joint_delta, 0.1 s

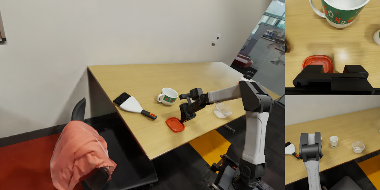R joints -30 125 75 -15 -5 -11, 380 -214 22, 40 -14 -91, -31 -95 0, 18. Camera 211 638 656, 44 -71 -56, -71 -65 28

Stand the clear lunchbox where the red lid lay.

R500484506485499501501
